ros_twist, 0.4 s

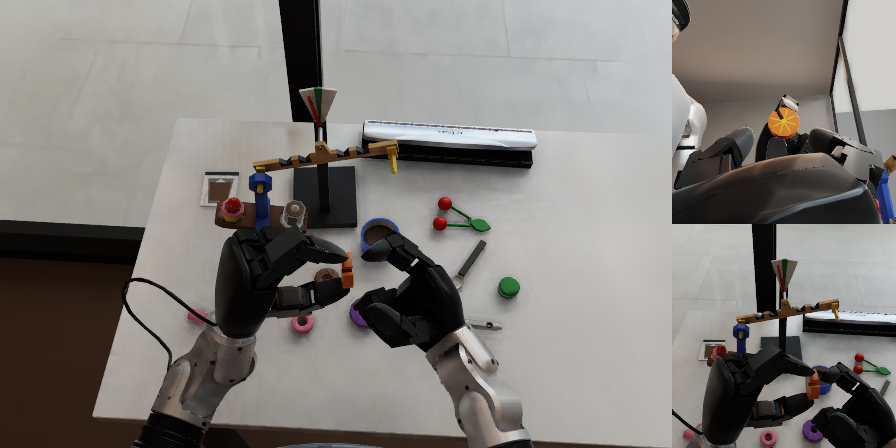R 247 -35 174, -7 68 73, 100 10 0, 50, tips -15 47 127, -16 106 125, -48 37 56. L 244 -1 203, 10 -99 -2, 26 1 97, 32, tips 23 65 122, 26 105 128, 51 42 48. Camera 0 -6 709, 50 1 -86, 1 -100 -1

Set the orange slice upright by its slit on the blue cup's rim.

right_twist: {linear: {x: -0.002, y: 0.044, z: 0.045}, angular: {x: 0.00, y: 0.02, z: 0.01}}
right_gripper: {position: 0.056}
right_thumb: {thumb_x: 0.000, thumb_y: 0.000, thumb_z: 0.000}
right_index: {index_x: 0.000, index_y: 0.000, index_z: 0.000}
right_middle: {middle_x: 0.000, middle_y: 0.000, middle_z: 0.000}
left_twist: {linear: {x: 0.000, y: 0.000, z: 0.000}, angular: {x: 0.00, y: 0.00, z: 0.00}}
left_gripper: {position: 0.000}
left_thumb: {thumb_x: 0.000, thumb_y: 0.000, thumb_z: 0.000}
left_index: {index_x: 0.000, index_y: 0.000, index_z: 0.000}
left_middle: {middle_x: 0.000, middle_y: 0.000, middle_z: 0.000}
